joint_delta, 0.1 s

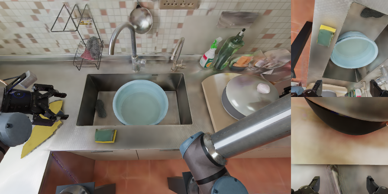R joints 18 -55 82 -100 -83 20, 348 -805 55, 1 31 -95, 100 -4 0, 86. L joints 92 -113 133 -121 -133 75, 340 245 261, 17 -68 -71, 97 24 0, 88. Camera 86 -21 748, 48 -6 -88, -9 -100 1

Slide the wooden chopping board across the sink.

R503507519474501503499
